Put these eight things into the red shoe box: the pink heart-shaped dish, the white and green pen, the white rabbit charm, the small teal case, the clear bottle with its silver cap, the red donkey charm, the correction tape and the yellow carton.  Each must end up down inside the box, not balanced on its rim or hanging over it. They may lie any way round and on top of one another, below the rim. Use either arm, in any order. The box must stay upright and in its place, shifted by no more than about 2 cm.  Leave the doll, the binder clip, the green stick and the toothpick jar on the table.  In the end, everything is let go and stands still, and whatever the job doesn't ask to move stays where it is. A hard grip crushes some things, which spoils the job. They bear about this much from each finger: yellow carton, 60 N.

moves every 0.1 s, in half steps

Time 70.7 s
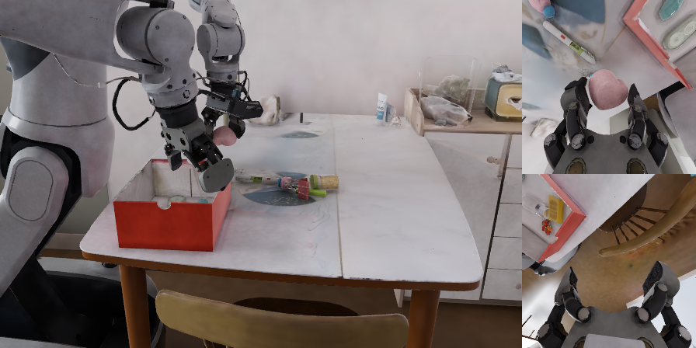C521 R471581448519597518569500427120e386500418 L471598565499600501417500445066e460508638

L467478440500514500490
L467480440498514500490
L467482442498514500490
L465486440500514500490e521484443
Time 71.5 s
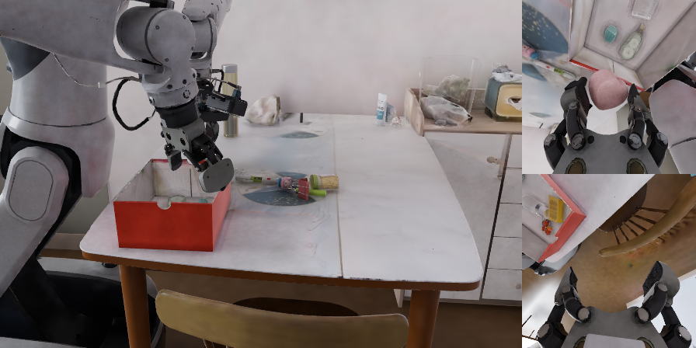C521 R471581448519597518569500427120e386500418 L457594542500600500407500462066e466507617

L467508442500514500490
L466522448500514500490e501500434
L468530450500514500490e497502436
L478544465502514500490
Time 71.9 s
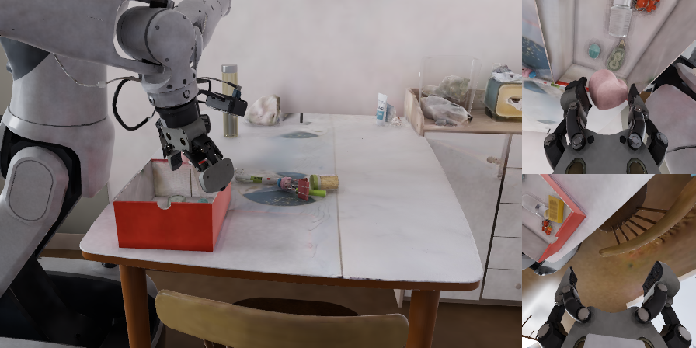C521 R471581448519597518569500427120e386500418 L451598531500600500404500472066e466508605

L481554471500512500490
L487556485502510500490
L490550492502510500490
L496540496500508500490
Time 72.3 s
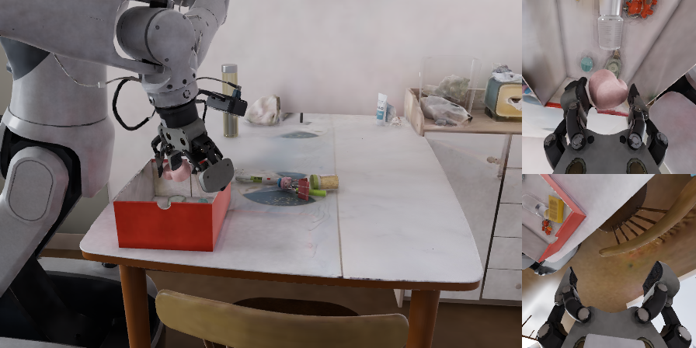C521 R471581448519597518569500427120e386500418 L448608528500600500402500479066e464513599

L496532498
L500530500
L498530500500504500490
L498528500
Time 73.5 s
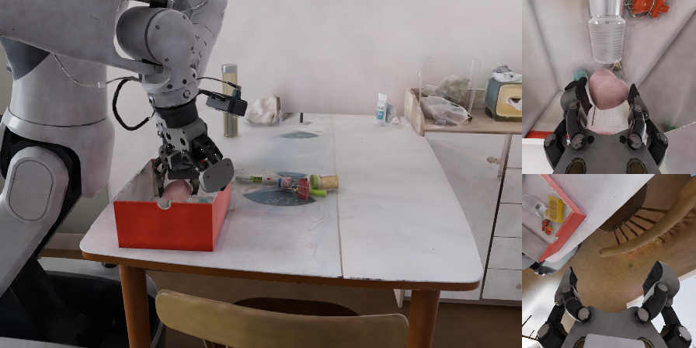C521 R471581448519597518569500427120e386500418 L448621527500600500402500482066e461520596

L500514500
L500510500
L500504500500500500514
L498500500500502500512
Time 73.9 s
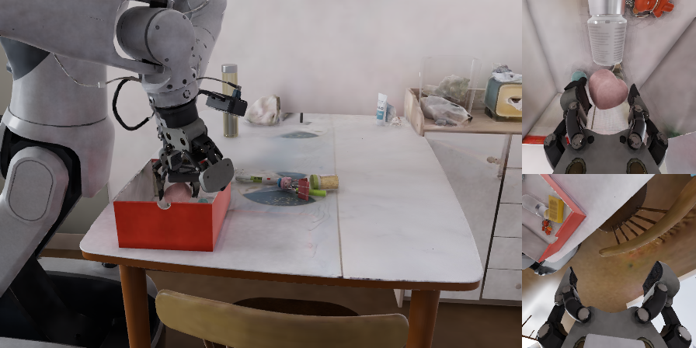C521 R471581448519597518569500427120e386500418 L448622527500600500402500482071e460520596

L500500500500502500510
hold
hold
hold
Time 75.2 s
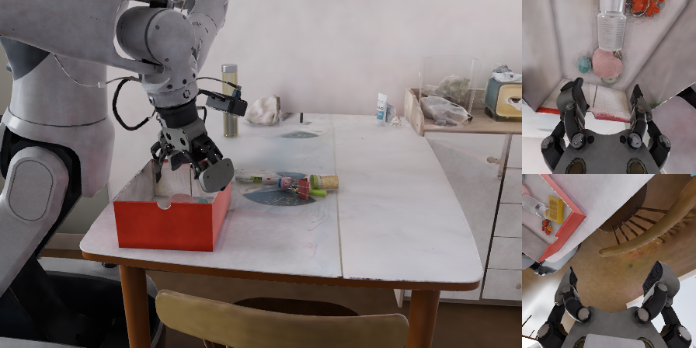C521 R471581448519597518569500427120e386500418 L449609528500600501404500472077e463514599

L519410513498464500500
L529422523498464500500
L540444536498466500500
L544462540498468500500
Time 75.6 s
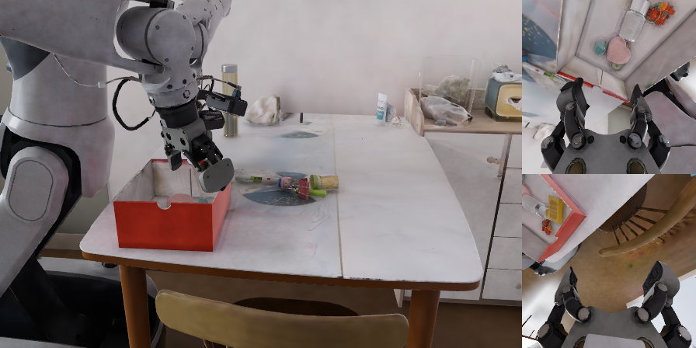C521 R471581448519597518569500427120e386500418 L455595534500600500414500449077e466508608

L548480548500468500491
L550488548500468500491
L550496548498468500487
L550502548498468500491
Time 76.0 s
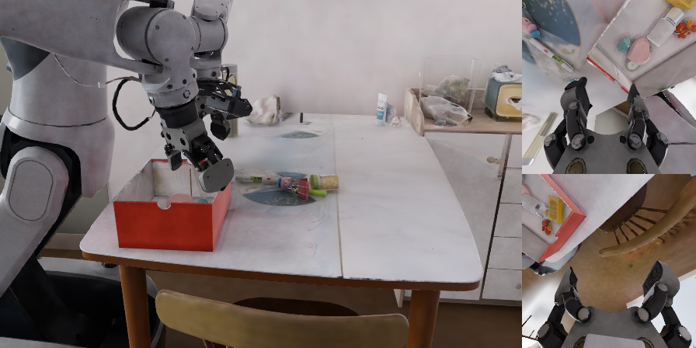C521 R471581448519597518569500427120e386500418 L465593544501600500428501431064e465507620

L548508550500466502487
L548510550500466502491
L550514550500466502487
L548518548500466500491
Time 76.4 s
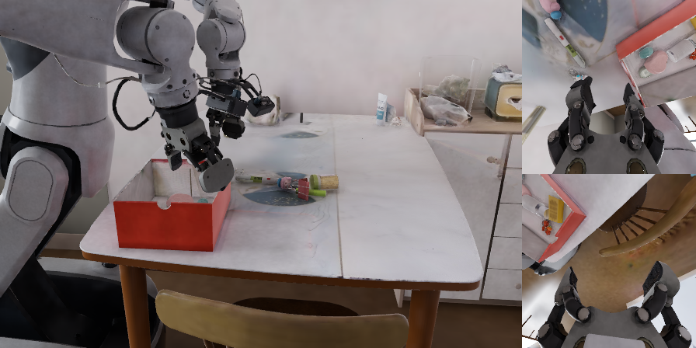C521 R471581448519597518569500427120e386500418 L476596554500600500446500416049e463509628

L548522548500466500487
L546524548500468502492
L546526548500466502491
L544530546500466500494
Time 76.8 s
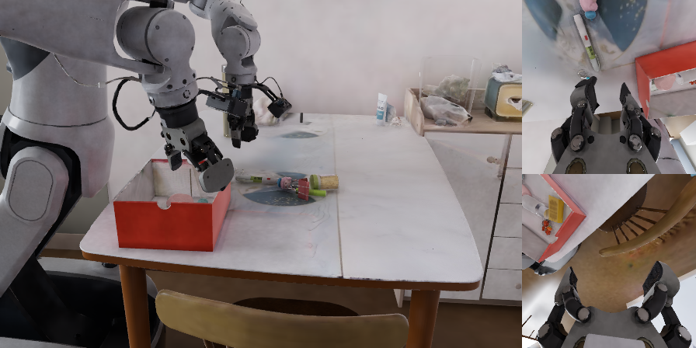C521 R471581448519597518569500427120e386500418 L486600564500600500466500406036e460512634

L534530538500472500500
L525526529500478502500
L519522521498484502500
L515520519498488500500
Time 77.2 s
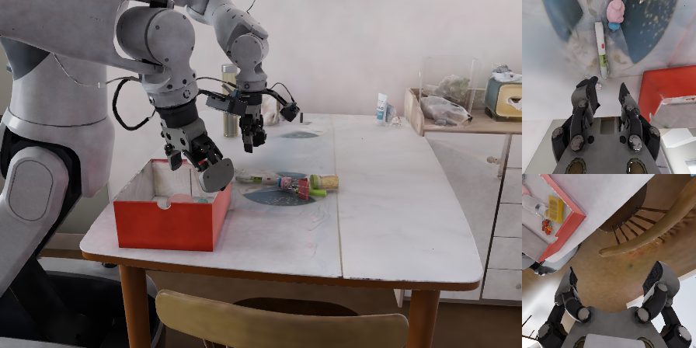C521 R471581448519597518569500427120e386500418 L491605569501600500480500402034e459515636

L511522515500490502500
L511524513500492502500
L506514506
L502514504
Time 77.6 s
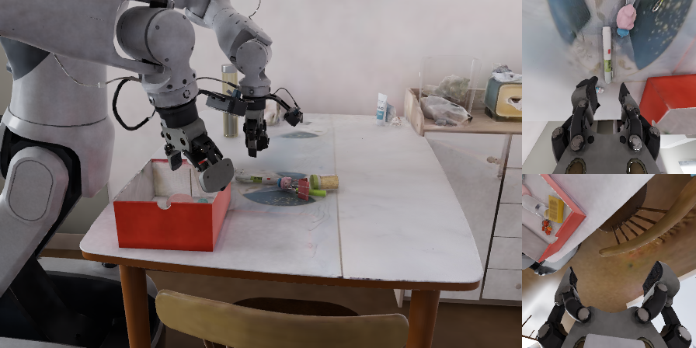C521 R471581448519597518569500427120e386500418 L493609571500600500483500401034e458517636

L504514504
L504516506500496500500
L502510504
L500510502
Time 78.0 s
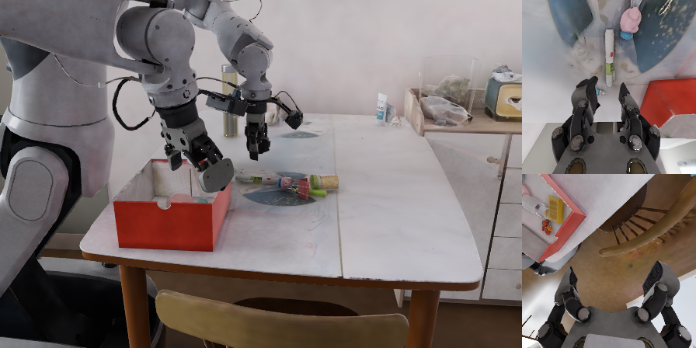C521 R471581448519597518569500427120e386500418 L494611572501600500485500401034e457518636

L500512500
L498516500
L500516500
L500508502
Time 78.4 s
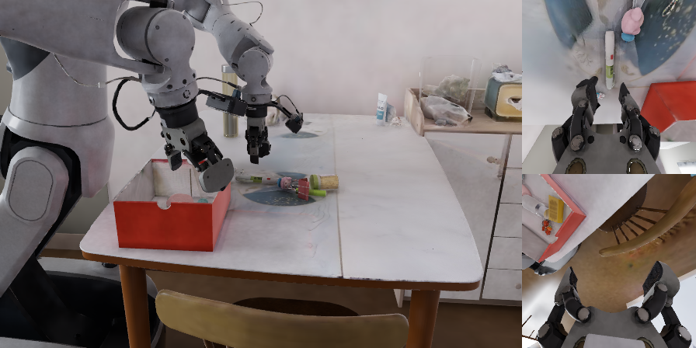C521 R471581448519597518569500427120e386500418 L494614572500600500485500401034e457520635

hold
hold
hold
L498526500
L498550498500502502500
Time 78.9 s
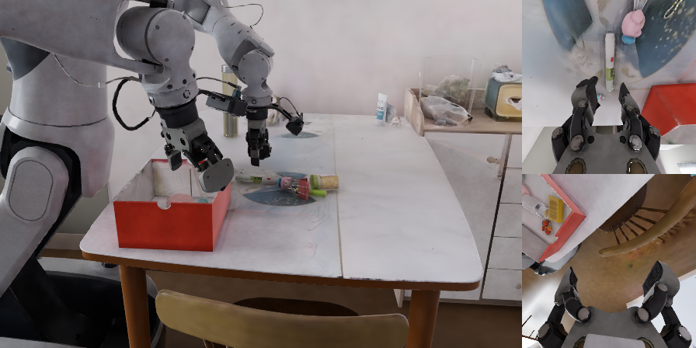C521 R471581448519597518569500427120e386500418 L494617572501600500485500401034e457521635

L494562500
L498562500
L496548502
L496534502
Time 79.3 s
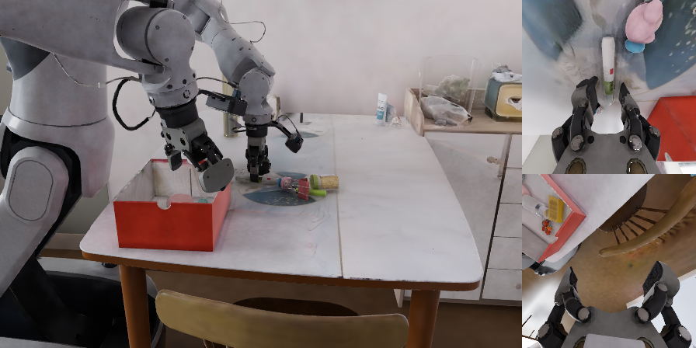C521 R471581448519597518569500427120e386500418 L494627572500600500484500401034e456526631

L498518502500500500466
L498508502500500500466
L498502502500500500479
L500502502500500500485
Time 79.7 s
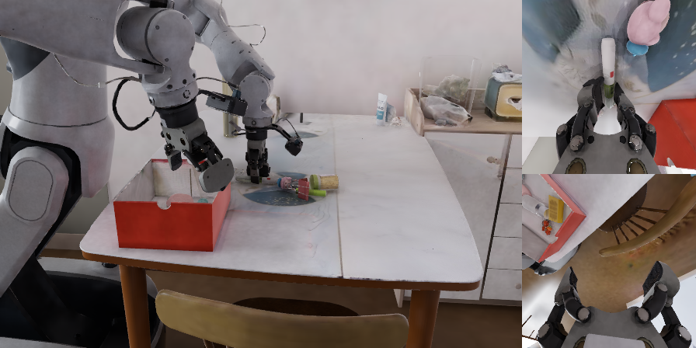C521 R471581448519597518569500427120e386500418 L494629572500600500484500401015e455527630

L500502502500500500486
L498500500500500500486
L498490500
L500480500
L504458500
L504442498
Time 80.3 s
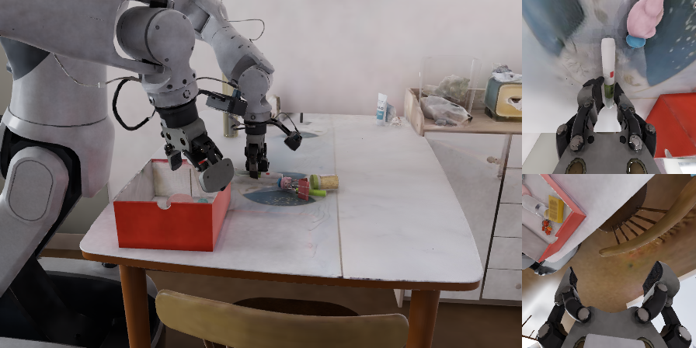C521 R471581448519597518569500427120e386500418 L493624572499600500484500401015e456525632

L504432496
L504430496
L506456496
L506482496e498502504
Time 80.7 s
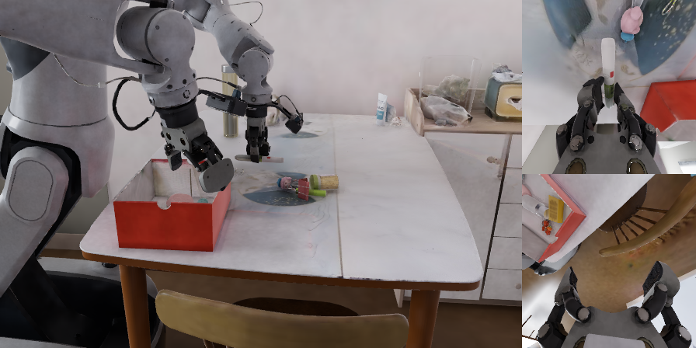C521 R471581448519597518569500427120e386500418 L494614572500600500484500401015e457520635

Le496508502
hold
hold
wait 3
L492476492500502500490
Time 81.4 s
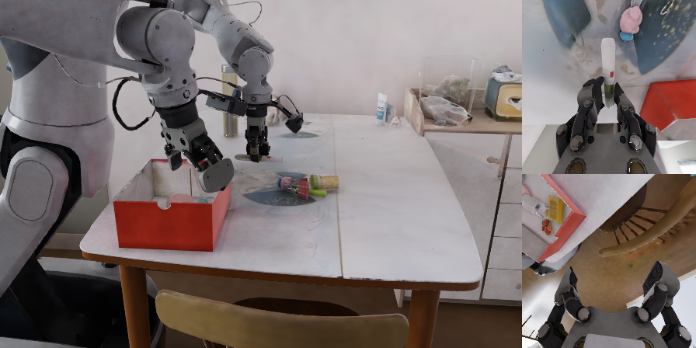C521 R471581448519597518569500427120e386500418 L493613572499600500484500401015e457520636

L485452485500506500490
L475448471500514498490
L466456466500520498490
L456466458500526500490
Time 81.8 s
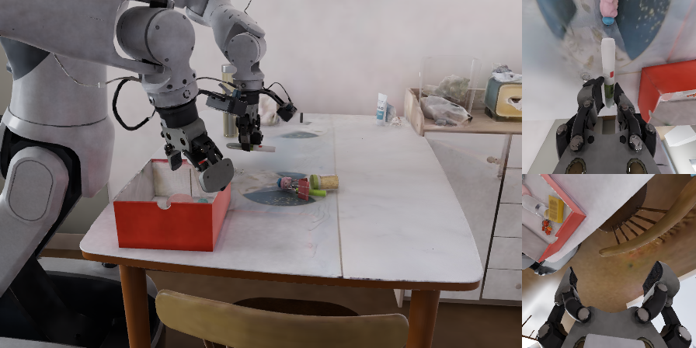C521 R471581448519597518569500427120e386500418 L488603566500600500474500403015e458516636

L456470456500526500490
L454474454500526500490
L454476454500526500490
L452478454500526500490
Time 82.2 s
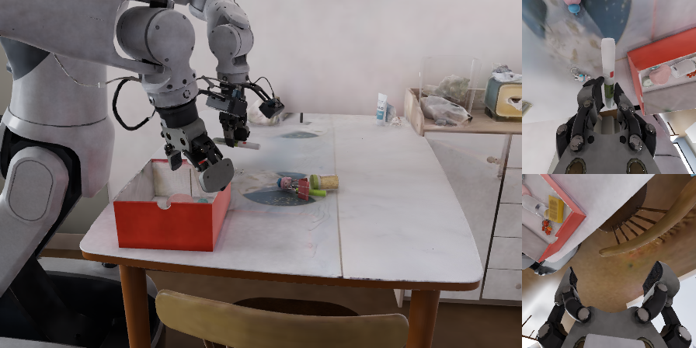C521 R471581448519597518569500427120e386500418 L478598557500600500457499410015e461513631

L452480454500526500490
L450484454500526500490
L450486452500526500490
L450490452502526500490
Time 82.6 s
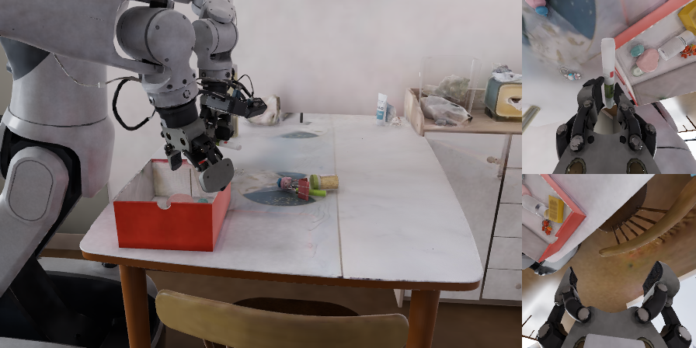C521 R471581448519597518569500427120e386500418 L468595547499600500442499419015e464511624

L450490452502526498490
L450494452500526500490
L448496452500526500490
L450502454500526500490
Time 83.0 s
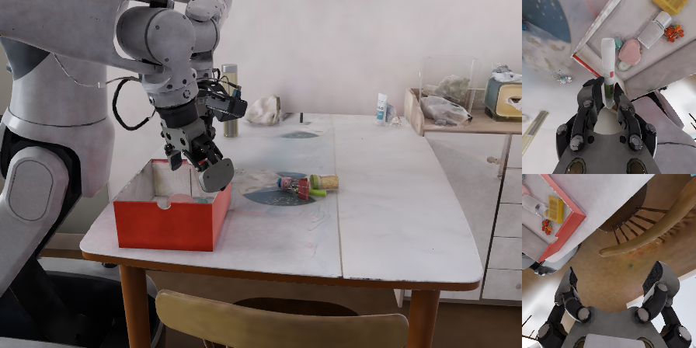C521 R471581448519597518569500427120e386500418 L458593537500600500428500431015e465511614

L450506452500526500490
L454518456500524500490e501494440
L454528458500524500490e497498440
L467542470502524498490
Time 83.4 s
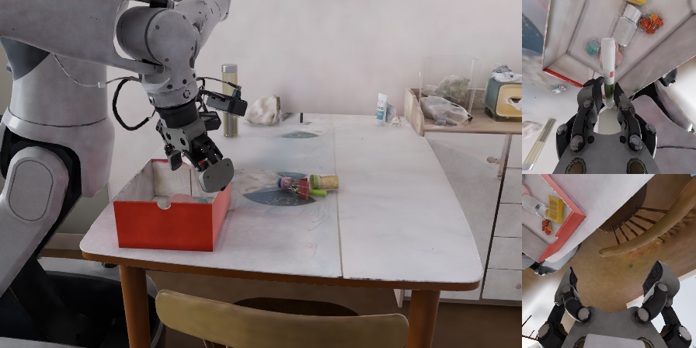C521 R471581448519597518569500427120e386500418 L449597528500600499417499445015e465511603

L475552477502524500490
L484550489502516500490
L490540496500510500490
L494534498500508500490
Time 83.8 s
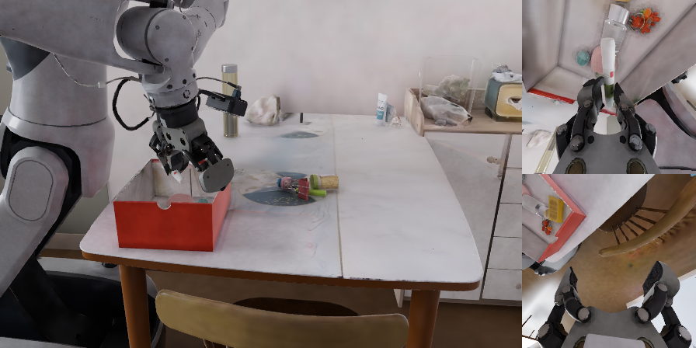C521 R471581448519597518569500427120e386500418 L446606526500600499411500454015e463515598

L496532500502506500490
L498532500502506500490
L498530500
L498520502
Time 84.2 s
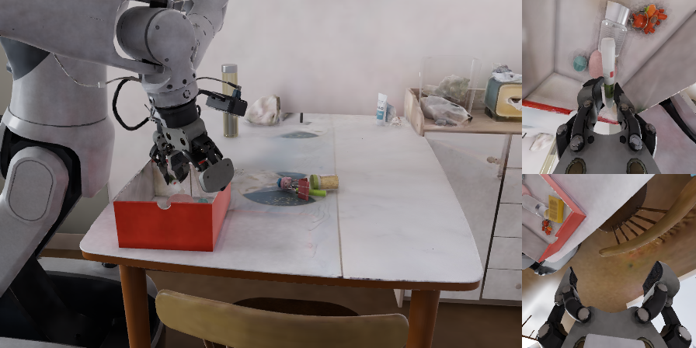C521 R471581448519597518569500427120e386500418 L446611525500600500410500457015e462517597

L496516502
L498518500
L498518500
L498514500
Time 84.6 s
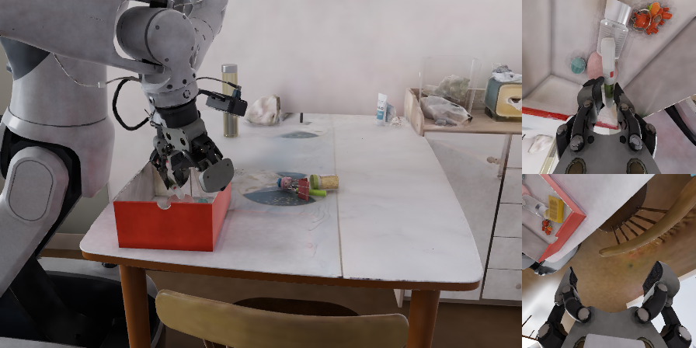C521 R471581448519597518569500427120e386500418 L446614525500600500410500457015e461519596

L498514500
L498516500
L498516502
L498512502
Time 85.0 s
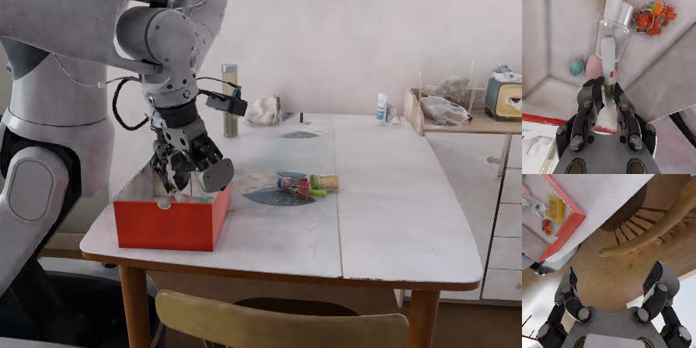C521 R471581448519597518569500427120e386500418 L446616525500600500410500457015e461520596

L498508500500502500514
L500504500500502500512
L500502500500500500510
hold
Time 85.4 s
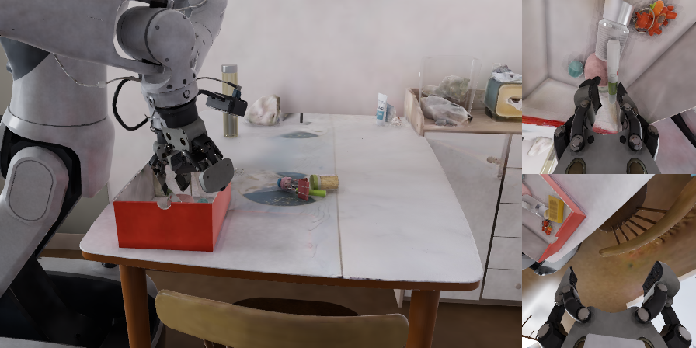C521 R471581448519597518569500427120e386500418 L446617525500600500410500457026e461520596

hold
hold
hold
hold
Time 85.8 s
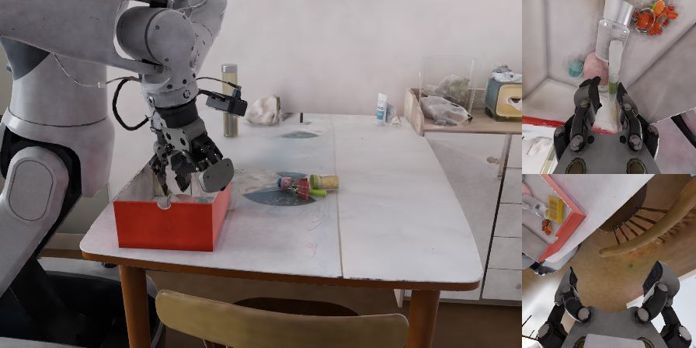C521 R471581448519597518569500427120e386500418 L446617525500600500410500457026e460520596

hold
hold
hold
L502470504
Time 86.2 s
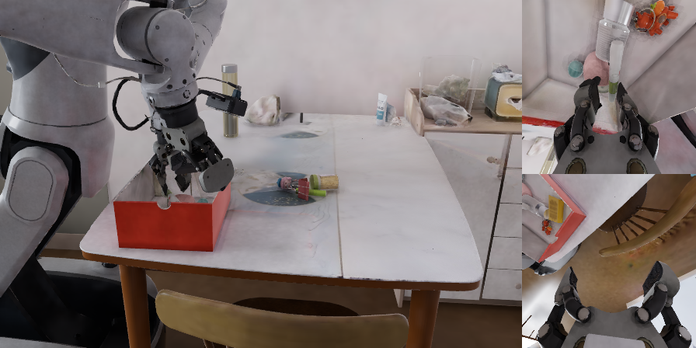C521 R471581448519597518569500427120e386500418 L446616526500600500410500457026e461519597

L502440508
L513420519498492500500
L520418533498484500500
L526436543500482500500
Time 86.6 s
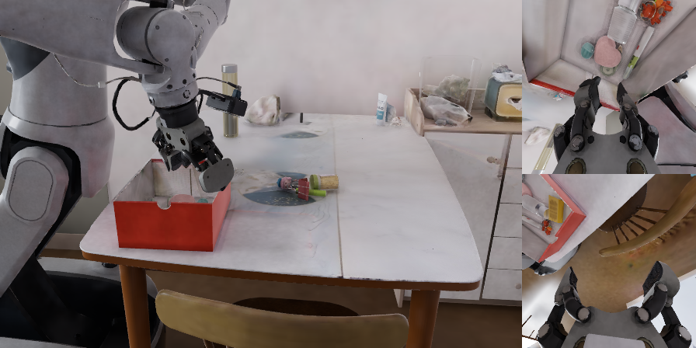C521 R471581448519597518569500427120e386500418 L448602531500600501413500450026e464512604

L526452545500486500500
L526466553500486500500
L527472557498484500500
L527482559498484500508
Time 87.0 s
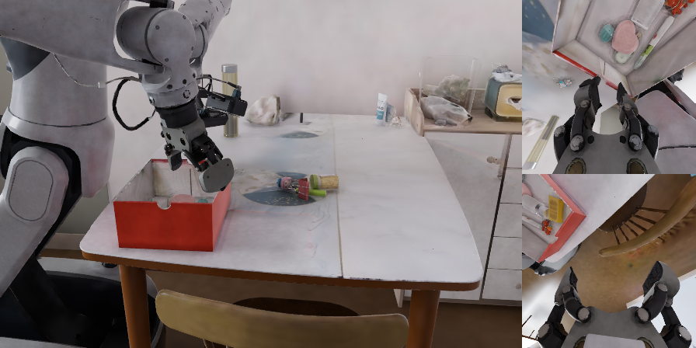C521 R471581448519597518569500427120e386500418 L453596543500600500419500441027e465508616

L529488559500484500508
L529494559500484500513
L529498559498482500509
L527504559500482500513
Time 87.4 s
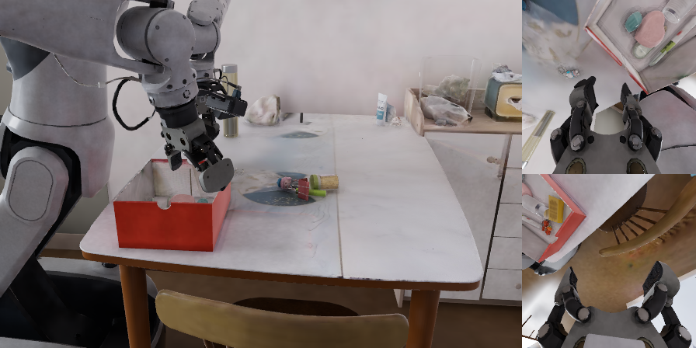C521 R471581448519597518569500427120e386500418 L460596555500600500427500432042e463506629

L525508559500484500509
L525512559500484500512
L525516561500484502508
L523520561500484502512e469516555
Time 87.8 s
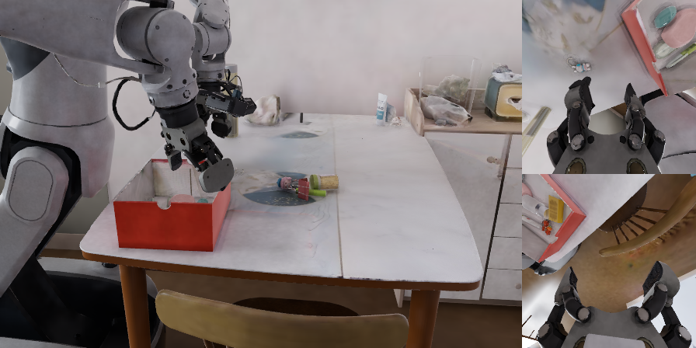C521 R471581448519597518569500427120e386500418 L465599567500600500435500424056e459507640

L523522561500484500509e468518551
L523526555500482500509
L526526551500484500505
L518522541500488502500
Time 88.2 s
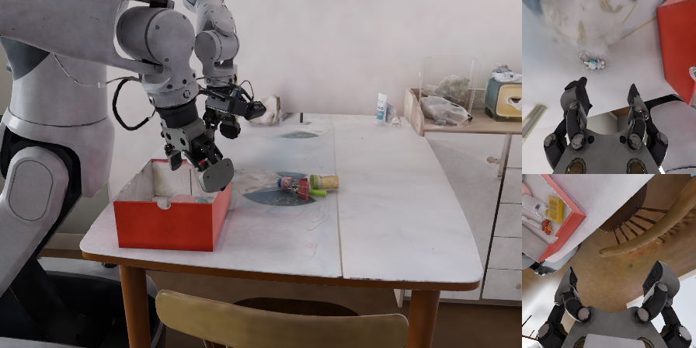C521 R471581448519597518569500427120e386500418 L470604578500600500444500417066e454509648

L513518531500490502500
L511516523498492500500
L509514520498494500500
L507514518500494500500
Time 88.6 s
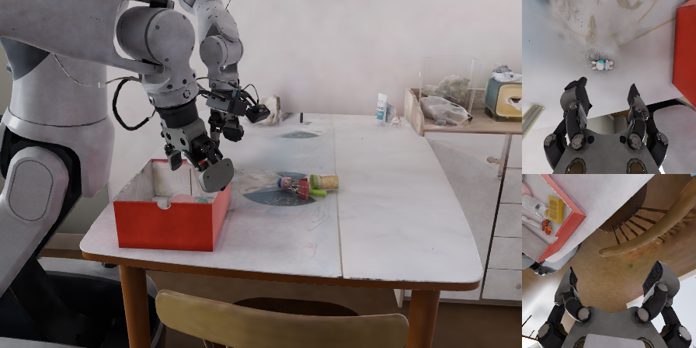C521 R471581448519597518569500427120e386500418 L472608583500600500448500415066e452510651

L509516516
L506510510
L504510510
L504512508
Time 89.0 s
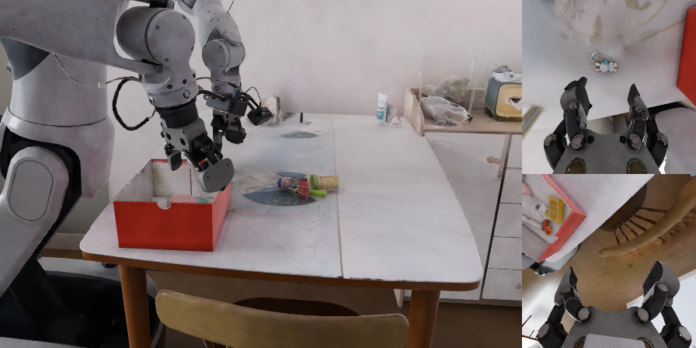C521 R471581448519597518569500427120e386500418 L474610585500600500449500414066e451511652

L504514510
L502508506
L502508506
L502510504
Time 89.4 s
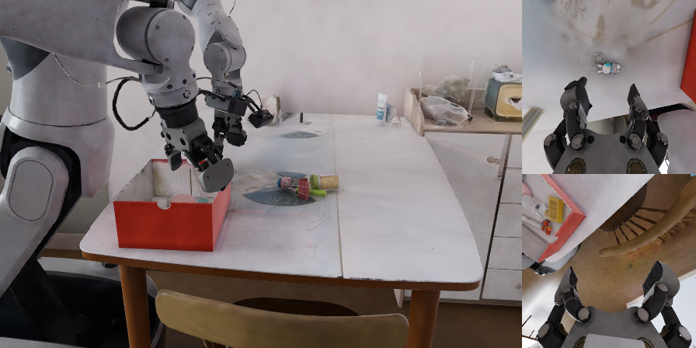C521 R471581448519597518569500427120e386500418 L474612586500600500449500414066e450512652

L500514504e494514502
L500512502e494514502
L498506500
hold
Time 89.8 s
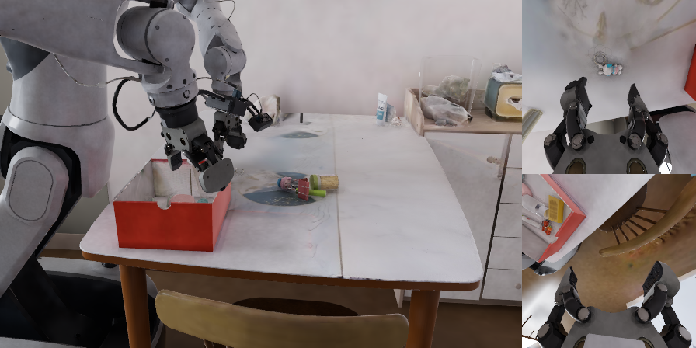C521 R471581448519597518569500427120e386500418 L474614587500600500449500414066e450514652

hold
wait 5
L500524498
L500548498
L496560500
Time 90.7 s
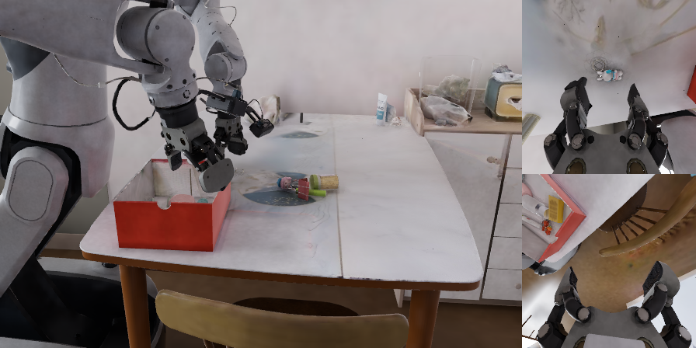C521 R471581448519597518569500427120e386500418 L475620586501600500449500414066e450516651

L494562500
L494548500
L494534502
L498518502500498502460
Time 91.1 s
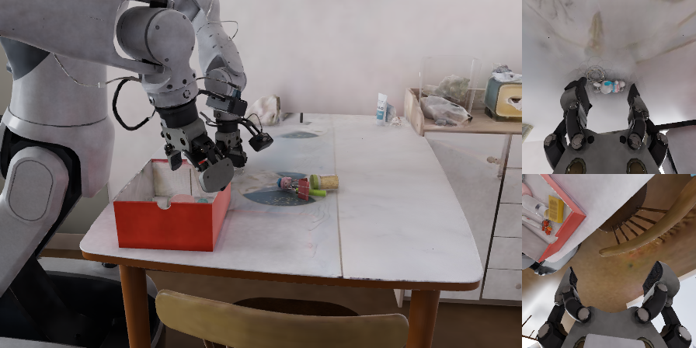C521 R471581448519597518569500427120e386500418 L474628586500600500449500414060e450521648

L498508502500500502460
L500502498500500500460
L500500498500500500460
L500500500500500500460
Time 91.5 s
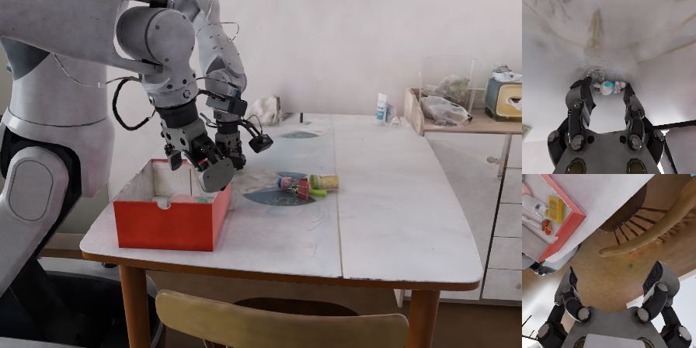C521 R471581448519597518569500427120e386500418 L474629586500600500450500414051e449521648

L500500500500500500460
L500490500
L500478500
L502458500
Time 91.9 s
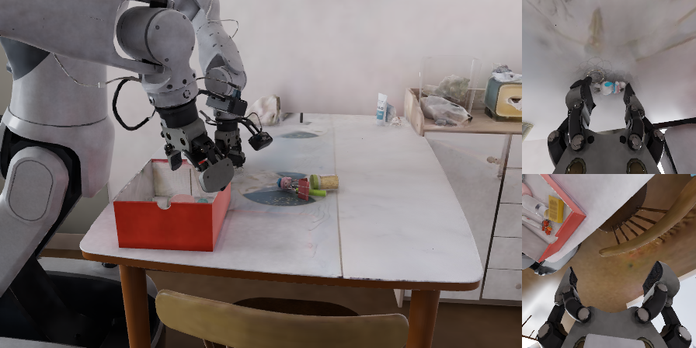C521 R471581448519597518569500427120e386500418 L473626587499600500450500414051e449520649

L502444498
L504434496e493480522
L504432498e491480522
L504460498
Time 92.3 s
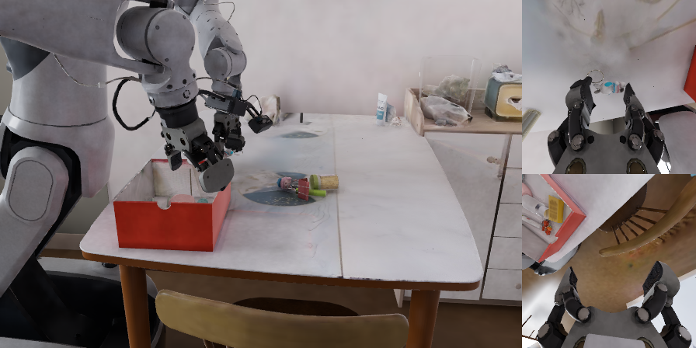C521 R471581448519597518569500427120e386500418 L474614587499600500450499414051e449515652

L504486498
hold
hold
L495482486500502500490
L489466469500504500490
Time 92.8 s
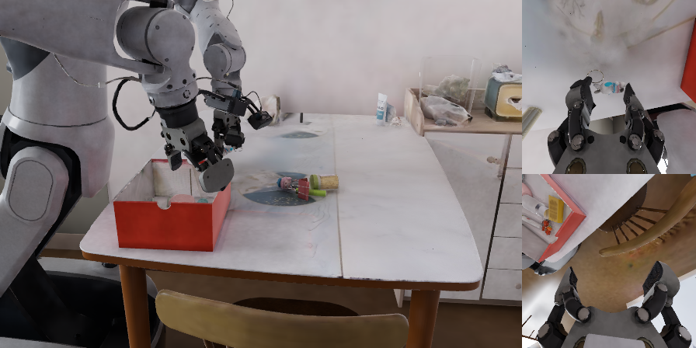C521 R471581448519597518569500427120e386500418 L473612585499600500449500414051e449514652

L484462451500512498490
L481466443500518498490
L477472439498524500490
L477474441498524500490
